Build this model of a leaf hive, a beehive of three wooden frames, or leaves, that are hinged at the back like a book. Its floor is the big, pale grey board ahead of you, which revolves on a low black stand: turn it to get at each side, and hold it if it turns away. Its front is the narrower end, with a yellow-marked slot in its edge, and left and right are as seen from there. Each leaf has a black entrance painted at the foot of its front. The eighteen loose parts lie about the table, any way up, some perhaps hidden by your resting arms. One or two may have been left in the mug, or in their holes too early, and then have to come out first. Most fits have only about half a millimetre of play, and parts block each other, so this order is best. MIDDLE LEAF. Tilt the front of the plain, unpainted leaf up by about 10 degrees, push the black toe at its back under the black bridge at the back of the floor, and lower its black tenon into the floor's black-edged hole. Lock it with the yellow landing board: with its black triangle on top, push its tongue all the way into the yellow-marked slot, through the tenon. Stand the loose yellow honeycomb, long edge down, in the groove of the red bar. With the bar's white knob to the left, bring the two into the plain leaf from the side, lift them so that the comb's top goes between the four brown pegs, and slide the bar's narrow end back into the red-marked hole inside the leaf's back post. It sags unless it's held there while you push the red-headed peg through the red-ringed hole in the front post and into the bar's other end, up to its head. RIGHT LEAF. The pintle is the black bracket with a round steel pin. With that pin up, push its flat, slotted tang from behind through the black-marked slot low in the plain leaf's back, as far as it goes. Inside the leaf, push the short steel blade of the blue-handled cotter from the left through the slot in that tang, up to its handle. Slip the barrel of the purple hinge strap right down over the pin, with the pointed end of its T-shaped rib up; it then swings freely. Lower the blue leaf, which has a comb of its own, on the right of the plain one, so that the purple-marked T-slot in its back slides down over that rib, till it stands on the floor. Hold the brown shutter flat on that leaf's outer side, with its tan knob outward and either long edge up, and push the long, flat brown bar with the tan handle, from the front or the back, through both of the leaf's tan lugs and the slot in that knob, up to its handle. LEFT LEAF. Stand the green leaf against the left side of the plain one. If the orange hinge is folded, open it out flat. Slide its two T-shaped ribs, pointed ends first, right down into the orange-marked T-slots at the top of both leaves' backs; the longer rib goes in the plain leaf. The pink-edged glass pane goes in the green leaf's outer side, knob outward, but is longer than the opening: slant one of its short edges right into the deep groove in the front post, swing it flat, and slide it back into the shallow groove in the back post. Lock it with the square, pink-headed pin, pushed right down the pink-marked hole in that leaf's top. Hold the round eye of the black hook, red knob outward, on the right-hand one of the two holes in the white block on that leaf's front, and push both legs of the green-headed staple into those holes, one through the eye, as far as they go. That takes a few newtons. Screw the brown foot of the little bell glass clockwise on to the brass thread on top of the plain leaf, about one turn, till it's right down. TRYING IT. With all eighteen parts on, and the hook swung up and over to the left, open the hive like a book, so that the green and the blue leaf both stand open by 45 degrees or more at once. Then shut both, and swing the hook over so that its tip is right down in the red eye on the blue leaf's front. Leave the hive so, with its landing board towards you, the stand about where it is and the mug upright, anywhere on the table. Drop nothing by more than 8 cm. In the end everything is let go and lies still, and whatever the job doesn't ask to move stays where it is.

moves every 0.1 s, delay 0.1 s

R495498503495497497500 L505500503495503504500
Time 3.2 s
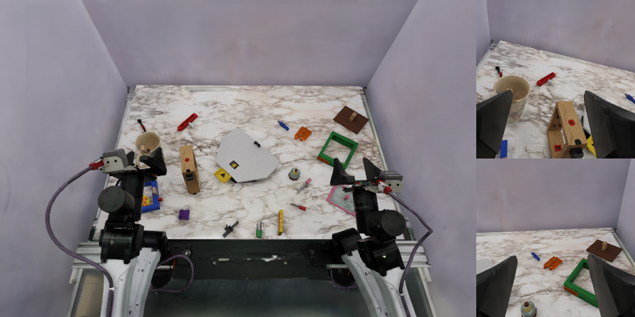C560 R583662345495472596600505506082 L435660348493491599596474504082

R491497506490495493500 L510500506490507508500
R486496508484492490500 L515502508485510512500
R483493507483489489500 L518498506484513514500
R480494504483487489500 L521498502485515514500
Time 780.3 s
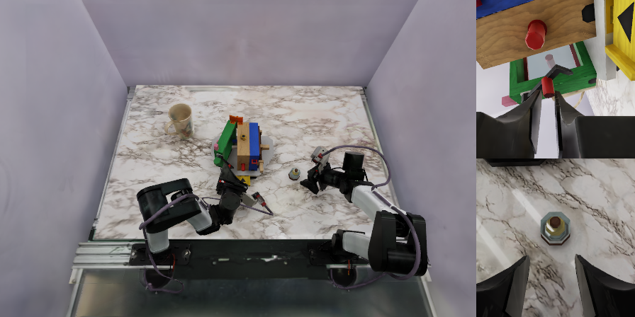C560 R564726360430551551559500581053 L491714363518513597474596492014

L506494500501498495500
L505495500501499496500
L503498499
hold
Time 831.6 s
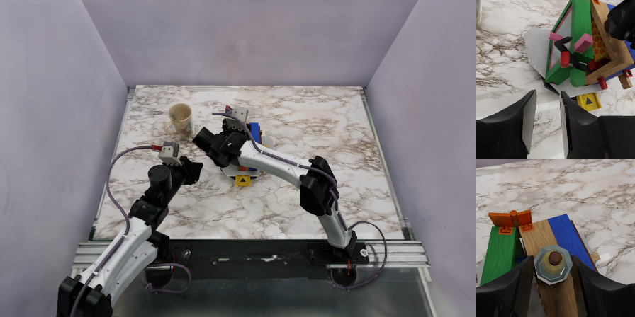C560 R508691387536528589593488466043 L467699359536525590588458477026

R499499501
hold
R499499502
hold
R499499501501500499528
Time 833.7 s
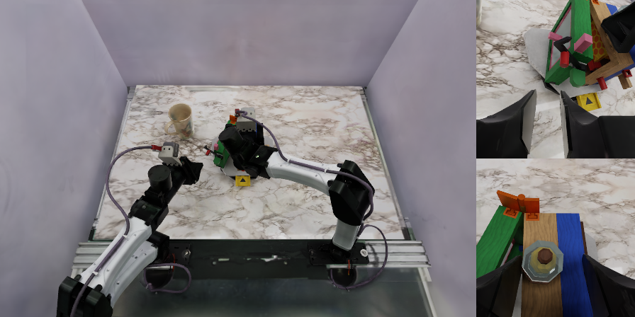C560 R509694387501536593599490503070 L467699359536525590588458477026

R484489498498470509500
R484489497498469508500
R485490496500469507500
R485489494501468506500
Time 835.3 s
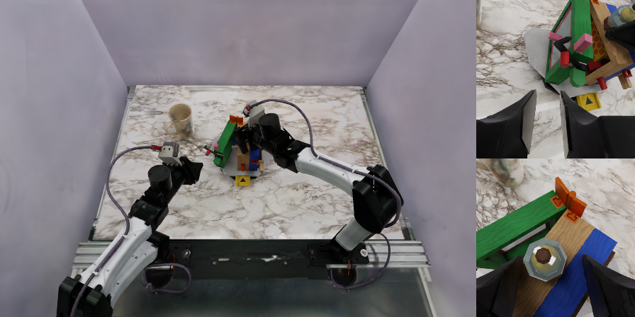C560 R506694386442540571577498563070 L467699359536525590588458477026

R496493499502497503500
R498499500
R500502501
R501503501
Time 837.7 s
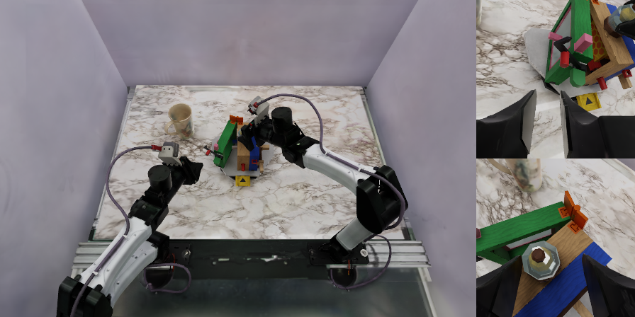C560 R507692387426536557560499580070 L467699359536525590588458477026

R489499492501472500500
R489492494502471502500
R489488494503471503500
R490488493502471503500
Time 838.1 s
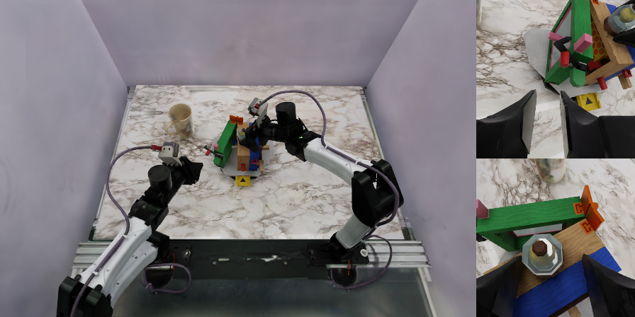C560 R506694387416537538541499591070 L467699359536525590588458477026

R491491491502471502500
R492493490501471502500
R493494489500471502500
R495495488500471501500
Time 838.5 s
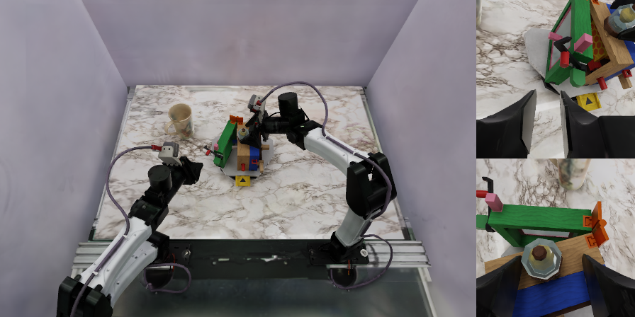C560 R505693387409536519519498598070 L467699359536525590588458477026

R496496488499471501500
R497497486498471501500
R498498485497471501500
R500500483497472501500
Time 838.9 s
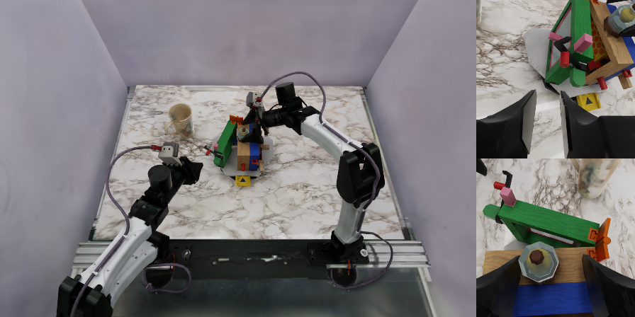C560 R503692387407537497495497600070 L467699359536525590588458477026

R502500483497472501500
R504499483496480501500
R505500484495487501500
R507499485496493501500
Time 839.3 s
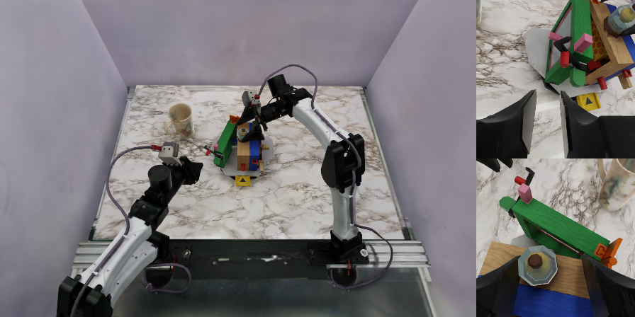C560 R502692386410537478474496597070 L467699359536525590588458477026

R506498488495496501500
R502496491496497502500
R500495494496498503500
R499494495496498503500
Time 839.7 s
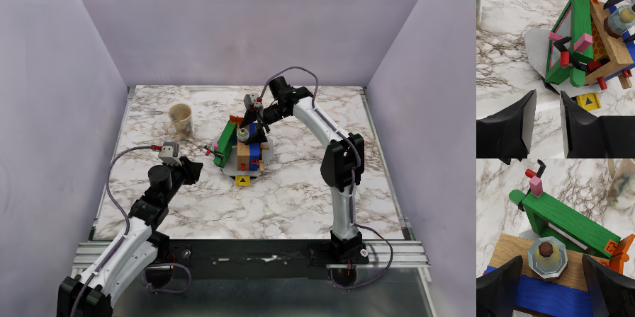C560 R504693384411538475472498596070 L467699359536525590588458477026

R499495496497499503500
R499496498498499502500
R499499498
hold
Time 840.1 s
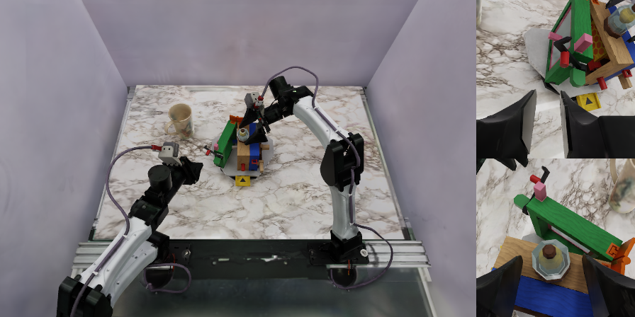C560 R504692383410535473471499596070 L467699359536525590588458477026

hold
hold
hold
R500501501500500500460
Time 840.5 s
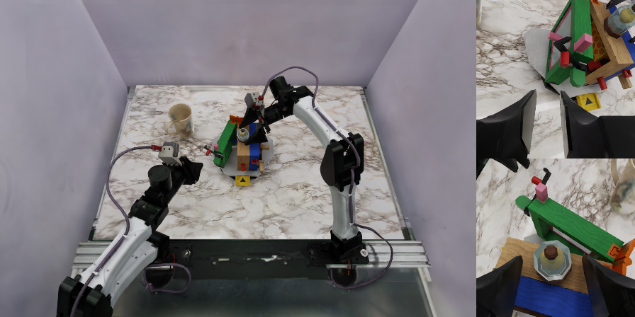C560 R504691383410535473471499596070 L467699359536525590588458477026

R500501501500500500460
R500501501500500500460
R500501500500500500461
R500501500500500499462
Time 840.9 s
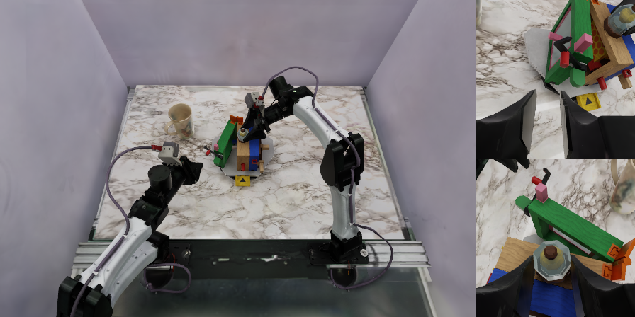C560 R504692383410535473471499596039 L467699359536525590588458477026

R500501500500500499462
hold
hold
hold
hold
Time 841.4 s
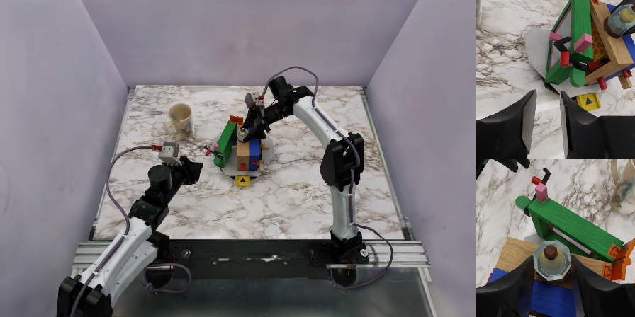C560 R504692383410535473471500596039 L467699359536525590588458477026

R500500501499505502490
R500500502498510504490
R501500503498514505490
R501499505498518504490
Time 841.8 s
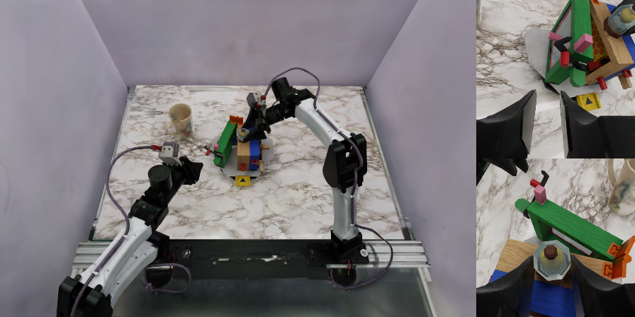C560 R504691383407529477476499597039 L467699359536525590588458477026

R500499506497520503490
R500500506496521502490
R500499506496522501490
R500500506497523501490
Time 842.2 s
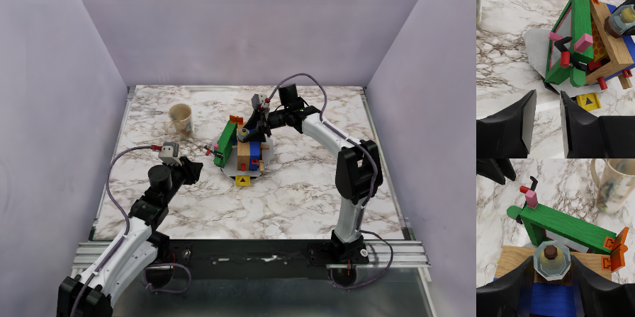C560 R504691383404525491490500600039 L467699359536525590588458477026

R500500506498524500490
R500499506498524499490
R500499506498525499490
R501499506499525500490
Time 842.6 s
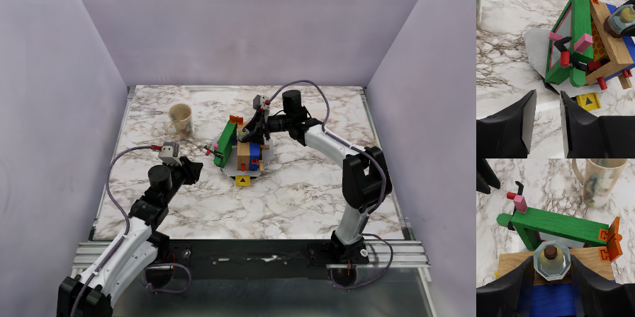C560 R504691384403525507508502600039 L467699359536525590588458477026

R502499506500525500490
R502499506499525500490
R502499506499525500490
R502499505500525501490
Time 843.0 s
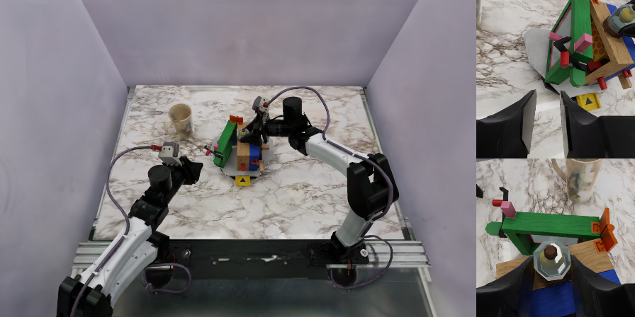C560 R504691385407526525526503597039 L467699359536525590588458477026

R503499505500525501490
R504499505500526501490
R505499505500526501490
R505500505500526502490
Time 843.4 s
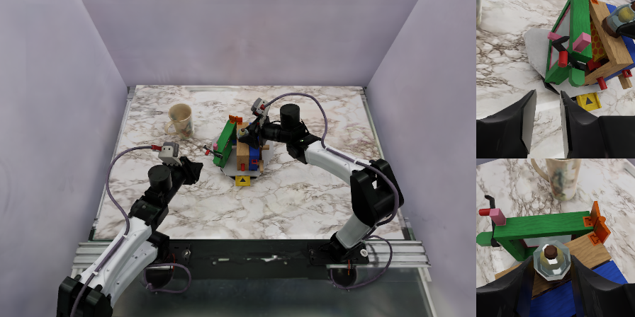C560 R504692385413526541544502590039 L467699359536525590588458477026

R506499505500525502490
R506499505500525502490
R506500505500525502490
R506499505501526503490
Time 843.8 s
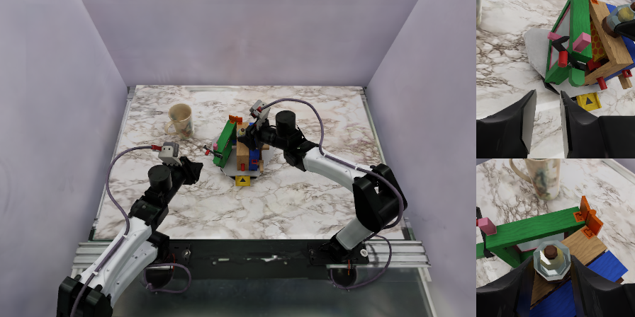C560 R504692385422528556559502581039 L467699359536525590588458477026

R507499505501526503490
R507500505501526503490
R507500505501526504490
R508499505501525504490
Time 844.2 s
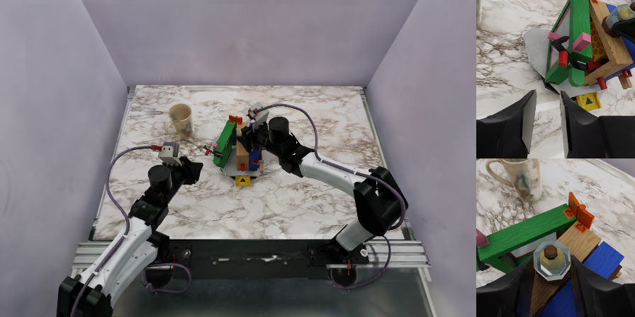C560 R504692386435528570573501568039 L467699359536525590588458477026

R508500504501525504490
R508499504501525505490
R507499504501525504490
R507499504501525504490
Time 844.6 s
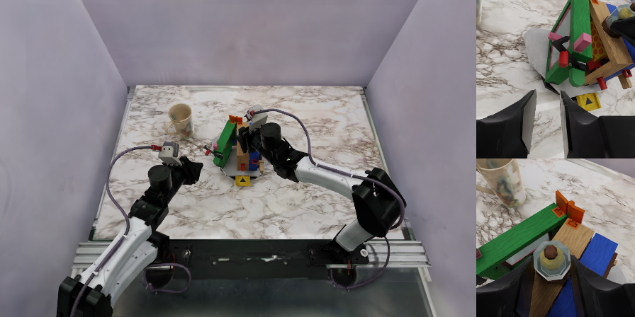C560 R505692386449527582585501553039 L467699359536525590588458477026

R507499504501525504490
R507499504500525504490
R508500504500525504490
R508500504500525504490
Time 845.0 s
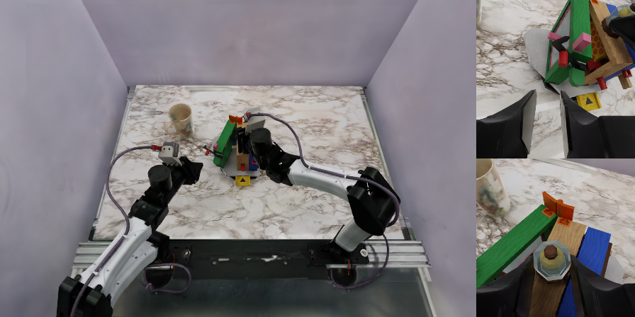C560 R505692386465527590593500536039 L467699359536525590588458477026

R508500504500525504490
R508500503500525503490
R508500503501524503490
R509500503501524504490
